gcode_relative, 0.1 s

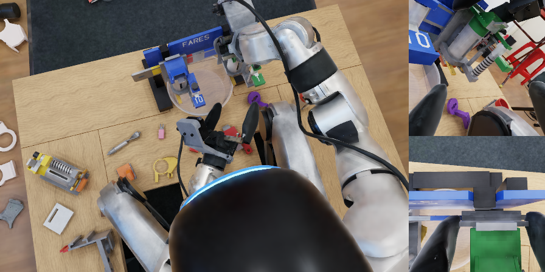R 403 -150 358, 55 -4 -84, -6 -100 1, 58. L 277 -99 330, 72 -69 -3, -51 -57 64, 83. Camera 118 34 942, 21 -9 -97, -38 -92 0

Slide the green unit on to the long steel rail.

T1 G91 G1 X-0.5 Y2.6 Z0.0 A0.3 B0.0 C0.3 S16.6
T2 G91 G1 X0.0 Y0.0 Z0.0 A0.0 B0.0 C0.0 S84.6
